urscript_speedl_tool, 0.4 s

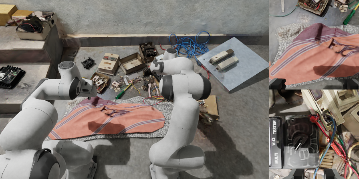R 265 1019 814, 0 100 -1, 45 -1 -89, 24. L -294 846 511, 1 100 -1, 100 -1 -2, 78. Camera 1141, 2 83 56, 100 -3 0

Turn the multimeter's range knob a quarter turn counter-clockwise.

speedl(in_tool([0.001, -0.001, 0.001, 0.00, 0.00, 0.00]), a=5) # right
rq_move(176) # right
speedl(in_tool([0.000, 0.000, 0.000, 0.00, 0.00, 0.00]), a=5) # left
rq_move(0) # left
